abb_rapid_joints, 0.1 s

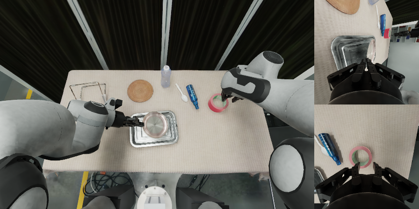R joints -10 20 -2 -122 4 140 -58, 557 -364 102, -2 4 -100, -3 -100 -4, 44. L joints 3 9 -5 -149 -75 129 16, 401 95 91, 3 -77 -64, 3 -64 77, 4. Camera 187 3 858, 39 2 -92, 5 -100 0
T_ROB_R: MoveAbsJ [-10.3,19.7,-1.6,-121.7,3.8,139.6,-58.1], vmax, fine, tool0;
T_ROB_R: g_MoveTo 44.2;
T_ROB_L: MoveAbsJ [3.3,9.1,-5.0,-148.5,-75.3,128.7,15.9], vmax, fine, tool0;
T_ROB_L: g_MoveTo 4.2;

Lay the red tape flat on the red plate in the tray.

T_ROB_R: MoveAbsJ [-9.9,22.2,-2.8,-119.9,1.9,141.8,-56.7], vmax, fine, tool0;
T_ROB_R: g_MoveTo 44.3;
T_ROB_L: g_MoveTo 0.4;
